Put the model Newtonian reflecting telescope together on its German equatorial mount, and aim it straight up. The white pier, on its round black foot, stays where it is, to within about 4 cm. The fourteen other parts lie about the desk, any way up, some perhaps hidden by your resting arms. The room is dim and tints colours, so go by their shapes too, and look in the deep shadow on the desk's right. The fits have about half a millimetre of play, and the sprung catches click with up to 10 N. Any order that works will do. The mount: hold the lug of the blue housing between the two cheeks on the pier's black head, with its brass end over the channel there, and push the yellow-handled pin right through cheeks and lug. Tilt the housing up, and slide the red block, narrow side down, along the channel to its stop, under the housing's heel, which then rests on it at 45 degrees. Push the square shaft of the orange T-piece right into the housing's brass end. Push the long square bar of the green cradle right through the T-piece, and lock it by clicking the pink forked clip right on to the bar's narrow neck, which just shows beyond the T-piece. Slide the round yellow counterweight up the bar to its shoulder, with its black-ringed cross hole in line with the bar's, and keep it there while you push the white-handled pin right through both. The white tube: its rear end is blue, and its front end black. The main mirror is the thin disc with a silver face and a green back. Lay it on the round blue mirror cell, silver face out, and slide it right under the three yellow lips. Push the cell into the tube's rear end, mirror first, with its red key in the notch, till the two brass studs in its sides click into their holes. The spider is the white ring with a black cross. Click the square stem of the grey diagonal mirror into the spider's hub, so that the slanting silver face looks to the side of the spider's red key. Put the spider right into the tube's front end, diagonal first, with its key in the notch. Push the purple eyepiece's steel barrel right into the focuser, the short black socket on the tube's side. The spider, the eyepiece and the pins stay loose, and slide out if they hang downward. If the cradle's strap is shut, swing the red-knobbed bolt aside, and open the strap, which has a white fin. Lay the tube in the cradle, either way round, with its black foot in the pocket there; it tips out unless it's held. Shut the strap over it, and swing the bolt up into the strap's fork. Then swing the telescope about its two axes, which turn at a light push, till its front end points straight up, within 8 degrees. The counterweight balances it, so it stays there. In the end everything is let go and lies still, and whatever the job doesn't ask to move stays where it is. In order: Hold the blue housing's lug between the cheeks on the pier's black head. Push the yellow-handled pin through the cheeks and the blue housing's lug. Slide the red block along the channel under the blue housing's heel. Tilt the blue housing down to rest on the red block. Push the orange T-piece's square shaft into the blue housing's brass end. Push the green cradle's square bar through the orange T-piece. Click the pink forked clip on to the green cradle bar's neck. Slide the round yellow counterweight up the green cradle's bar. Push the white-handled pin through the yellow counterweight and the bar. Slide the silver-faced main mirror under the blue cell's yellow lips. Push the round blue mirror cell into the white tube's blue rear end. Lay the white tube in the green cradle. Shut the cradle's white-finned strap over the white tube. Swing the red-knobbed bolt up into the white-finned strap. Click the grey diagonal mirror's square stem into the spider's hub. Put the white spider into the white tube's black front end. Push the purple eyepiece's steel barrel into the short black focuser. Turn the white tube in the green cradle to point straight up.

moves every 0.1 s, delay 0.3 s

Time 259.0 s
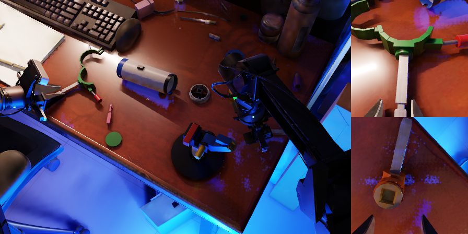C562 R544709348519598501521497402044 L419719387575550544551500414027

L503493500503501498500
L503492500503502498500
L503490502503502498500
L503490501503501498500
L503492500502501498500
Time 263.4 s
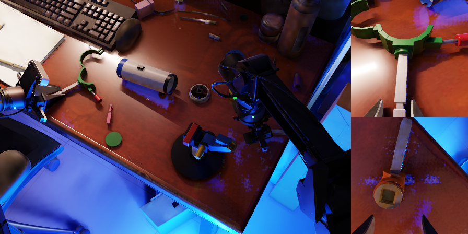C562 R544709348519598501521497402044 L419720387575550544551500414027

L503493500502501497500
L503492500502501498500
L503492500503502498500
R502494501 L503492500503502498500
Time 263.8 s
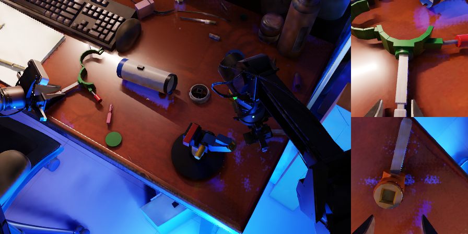C562 R544709348519598501521497402044 L419719387574550544551500414027

R505489502 L503492500502502498500
R508484500501499503500 L503492500503501498500
R510481497502498506500 L503493500503501498500
R503486494506496512500 L503493501503501498500
R496494491509495516500 L502490502503502498500
R490498492511493517500 L503490501503502498500
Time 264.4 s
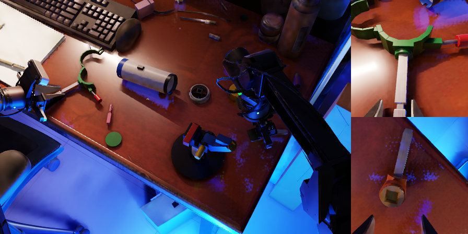C562 R547703348516599503522499402044 L419720387575550544551500414027

R489498493512493517500 L503492500503502498500
R490498494513493516500 L503494500502501497500
R490497494514492516500 L503493500502501497500
R489497494514491516500 L503493500502502498500
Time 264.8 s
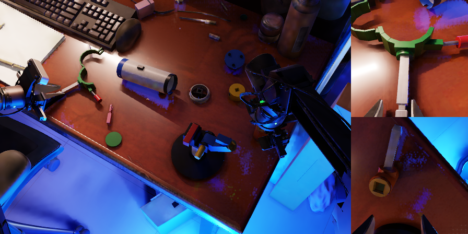C562 R546701342498599515526515405044 L419719388574550544551501414027

R489496494514491515500 L503493500503502498500
R489496494515491514500 L503494500503502498500
R489496494516491514500 L503494500503501498500
R489495494516490513500 L503494500503501498500
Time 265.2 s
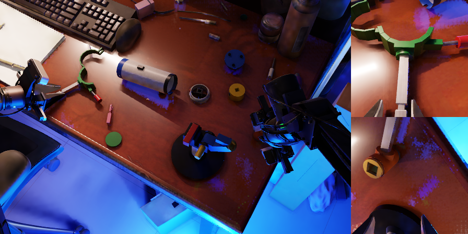C562 R545701338481594528529533410044 L419719388574550544551500414027

R489495494517489513500 L503493500502502498500
R489494494517489512500 L503491501503502498500
R489493494518489511500 L503492501503501498500
R490492494519489510500 L503494500502501497500
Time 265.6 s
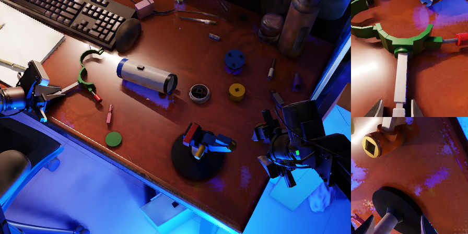C562 R542700333462582543532556423044 L419719387574550544551500414027

R490493493519489510500 L503492500503502498500
R490492494518489509500 L503491501503502498500
R489491494518489508500 L503492500502502498500
R489491494519489507500 L503492500502501498500
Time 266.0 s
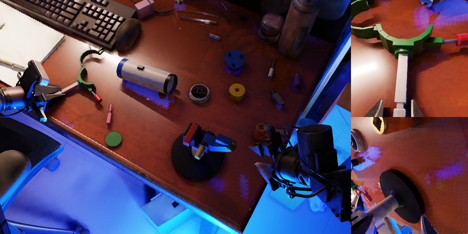C562 R540700328448567554533573440044 L419720387574550544551500414027

R489491494518490507500 L503494500502501497500
R492491497513493505500 L503494500503501498500
R491491500511494504500 L503492501503502498500
R490492501510494503500 L503492501503502498500
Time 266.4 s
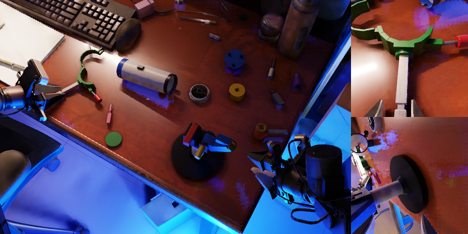C562 R538699325439554559533584457044 L419719387575550544551500414027

R491494501508495503500 L503491501503502498500
R491494502506496502500 L503493500502501497500
R490495504503497501500 L503493500502501497500
R491496505502497501500 L503493500502502498500
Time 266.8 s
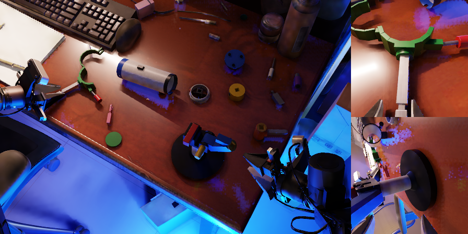C562 R536698325434544561531590469044 L419719388574550544551500414027

R494496504 L503493500503502498500
R496496502 L503494500503502498500
R497496502 L503495499502501498500
R497496502 L503494500503501498500
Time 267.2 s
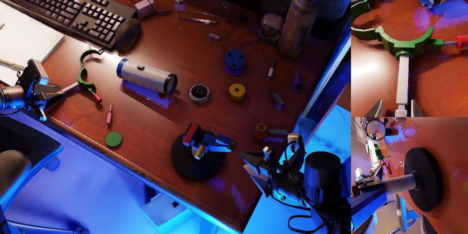C562 R534697326433543561532590471044 L419719388574550544551500414027

R497496501 L503493500503501498500
R497496501 L503491501503502498500
R497496502 L503490501503502498500
R497497501 L503490501503502498500
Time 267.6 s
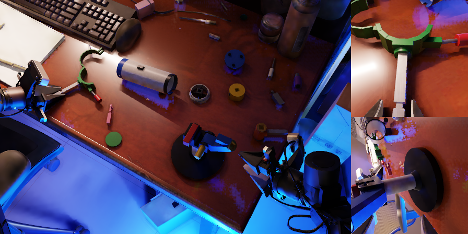C562 R534697326433543561532590471044 L419720387574550544551500414027

R497497501 L503492500502501498500
R497497501 L503492500503501498500
R497497501 L503493500503502498500
R497497501 L503491501503502498500
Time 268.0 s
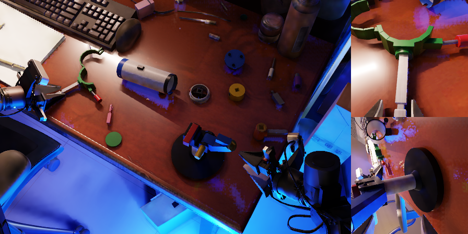C562 R534697326433543561532590471044 L419719387574550544551500414027

R497498501 L503490501503502498500
R498498500 L503492500502501498500
R499498500 L503493500502501498500
R499498500 L503492500503502498500
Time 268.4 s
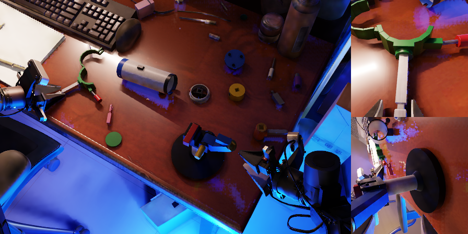C562 R533697326433542561532591472044 L419719387574550544551500414027

L503492501503502498500
L503492501503501498500
L503492500503501498500
L503492500503502498500
L503490501503502498500
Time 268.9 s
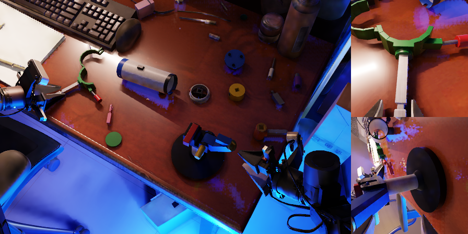C562 R533697326432542560531591472044 L419719387574550544551500414027

L503490501503502498500
L503492500502501498500
L503492500503501498500
L503493500503502498500
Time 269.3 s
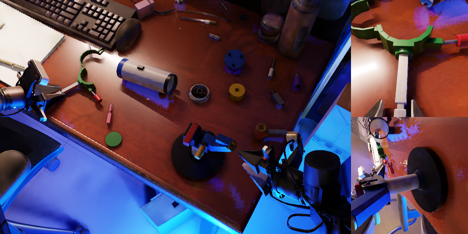C562 R533696326432542560531591473044 L419719387574550544551500414027

L503491501503502498500
L502490501503501498500
L503492500502501498500
L503492501503502498500
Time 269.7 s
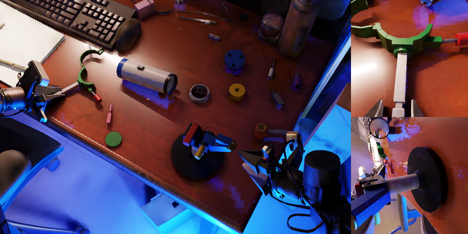C562 R533696326432542560531591473044 L419719387574550544551500414027

L503491501503502498500
L503492501503501498500
L503493500502501497500
L503492500502502498500
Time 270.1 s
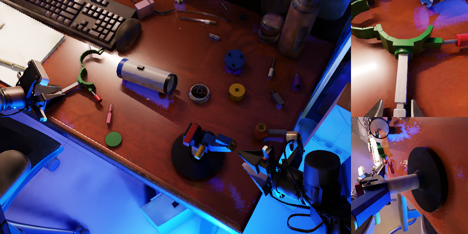C562 R533696326432542560531591473044 L419719388574550544551500414027

L503491500503502498500
L503493500503502498500
L503494500502501498500
L503493500503501498500
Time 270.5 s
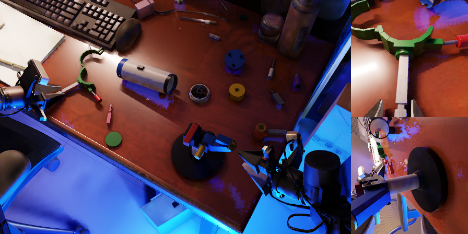C562 R533696326432542560531591473044 L419719388574550544551500414027

L503493500503501498500
L503491501503502498500
L502490502503502498500
L503491501503502498500
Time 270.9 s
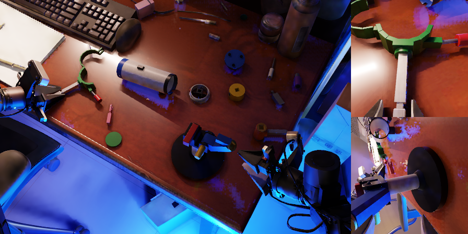C562 R533696326432542560531591473044 L419720387575550544551500414027

L503494499502501497500
L503494499502501497500
L503493500503502498500
L503491501503502498500
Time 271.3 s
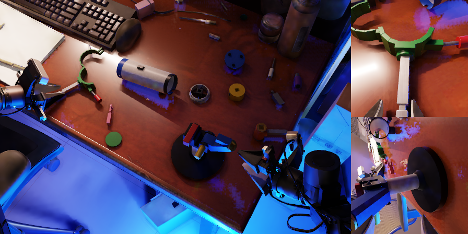C562 R533696326432542560531591473044 L419719388574550544551500414027

L503491501503502498500
L503493500502501498500
L503493500502501497500
L503493500503502498500
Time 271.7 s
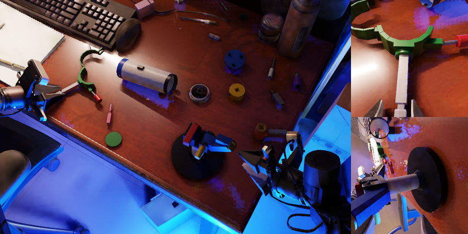C562 R533696326432542560531591473044 L419719388574550544551500414027

L503492500503502498500
L503492500503502498500
R500500500500500500461 L503492500503501498500
R500500500500500500461 L503492501503501498500
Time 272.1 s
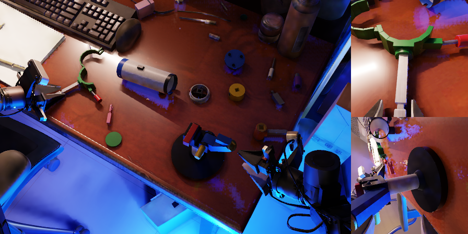C562 R533696326432542560531591473044 L419719387574550544551500414027

R496497502500500500476 L503492501503502498500
R493493503 L503490501503502498500
R490490505 L503491501503502498500
R490491505 L503493500502501497500
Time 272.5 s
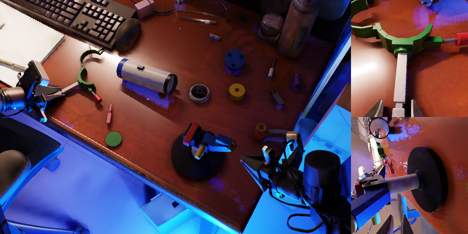C562 R532696327432541560532591473003 L419720387574550544551500414027

R490491505499502499500 L503493500502501497500
R491493505498502499500 L503493500503502498500
R495495504 L503492500503502498500
R499496502 L503492500503502498500
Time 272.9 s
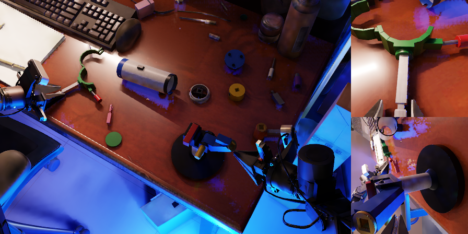C562 R528691328431541560532591474003 L419719388574550544551500414027

R499492502 L503492500502501498500
R497487502 L503492500502501498500
R495485503 L503492500503502498500
R494485504 L503492501503502498500
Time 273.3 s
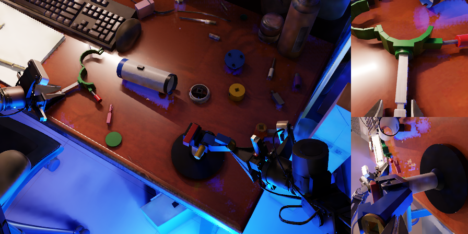C562 R527689329432543560533590472003 L419719387574550544551500414027

R493486504 L503492501503501498500
R492488504 L503493500502501498500
R492489505 L503493500502502498500
R491490505 L503491501503502498500
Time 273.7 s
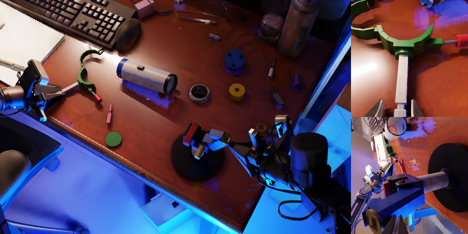C562 R525684330432543560533590473003 L419719388574550544551500414027

R491492506 L503492501503501498500
R490493506 L503494500502501498500
R490494506 L503493500503502498500
R489495506 L503492500503502498500
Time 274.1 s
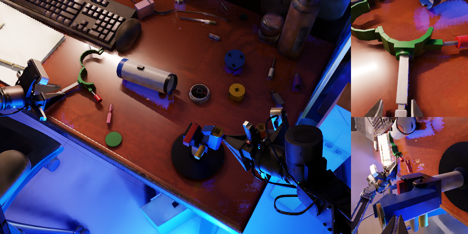C562 R521680332432542560533591473003 L419719388574550544551500414027

R494498504 L503492500502501498500
R494499504 L503492500502501498500
R493499505 L503492501503502498500
R493499505 L503492501503502498500
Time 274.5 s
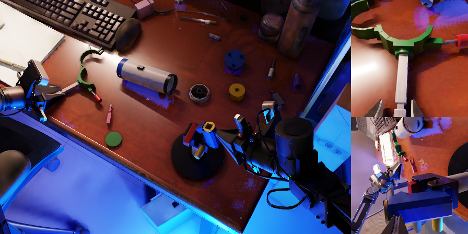C562 R518677334432542560533591473003 L419719387574550544551500414027

R496500504 L503492500503501498500
R496500504 L503493500502501497500
R495499504 L503492500502502498500
R495499504 L503490501503502498500
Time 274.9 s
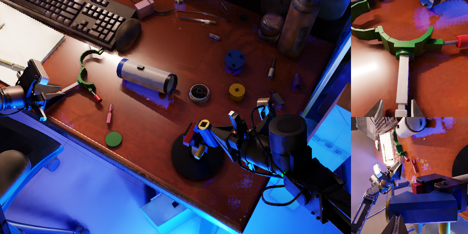C562 R516677335432542560533591473003 L419720387574550544551500414027

R496499504 L503493500502501498500
R496500503 L503494500502501498500
R498500502 L503493500503502498500
R499499502 L503493501503502498500
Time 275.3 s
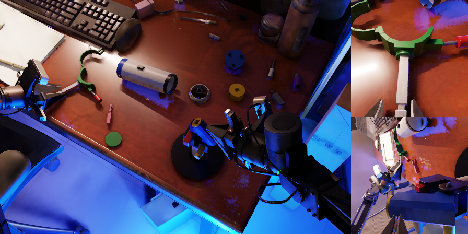C562 R514677336432543560533590473003 L419719388574550544551500414027

R500499503 L503493500503501498500
R500499502 L503493500502501498500
R500499502 L503492500503502498500
R500499502 L503491501503502498500
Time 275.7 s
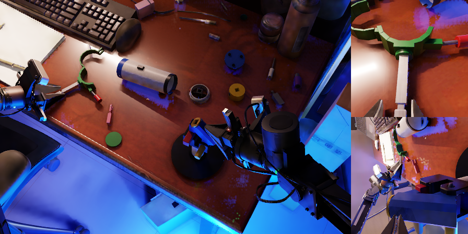C562 R513677336432543560533590473003 L419719387574550544551500414027

R500499502 L503491501503501498500
L503492501502501498500
L503492501503502498500
L503491501503502498500
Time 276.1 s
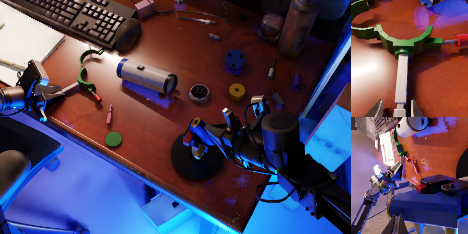C562 R513677337432543560533590473003 L419720387574550544551500414027

L503492500502502498500
L503493500502501497500
L503494500502501497500
L503494500502502498500
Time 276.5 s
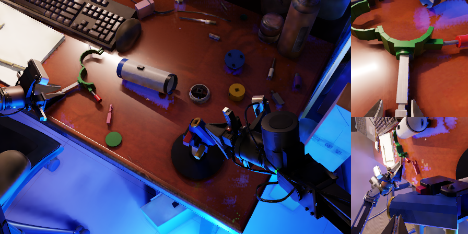C562 R513677337433543560532590472003 L419719388574550544551500414027

L503493500503502498500
L503494500502501498500
L503494500502501498500
L503493500503502498500
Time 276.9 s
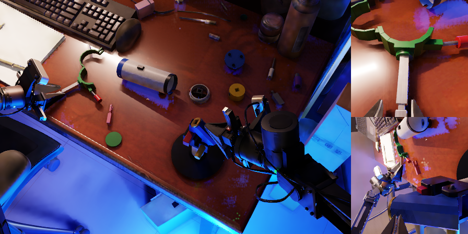C562 R513677337433543560532590472003 L419719388574550544551500414027

L503493500503502498500
R503497497500500500540 L503493500503501498500
R506494495500500500540 L503493500503501498500
R514489490499501500527 L503492501503502498500
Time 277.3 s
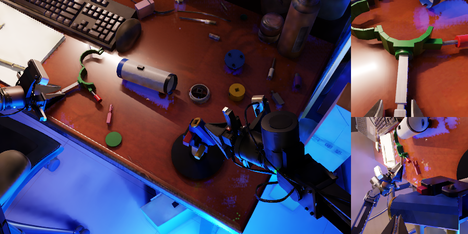C562 R513677337433543560532590472003 L419719387575550544551500414027

R520487485497501499508 L503490502503502498500
R520498491491504496500 L503490501503502498500
R517511500486507493500 L503493499502501497500
R516519505483510491500 L503493500502501497500
